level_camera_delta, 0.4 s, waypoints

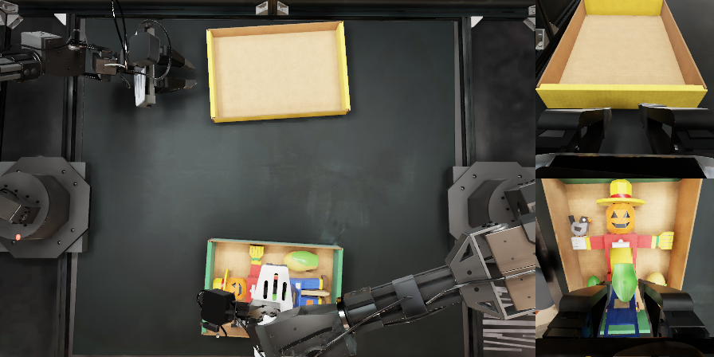R 15 755 -165, 2 100 1, 9 -1 100, 32. L -160 802 273, 86 51 5, 6 -1 -100, 24. Camera 847, 0 100 7, 100 0 0

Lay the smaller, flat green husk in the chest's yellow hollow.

R499511497499499502488 L500500500500500500499
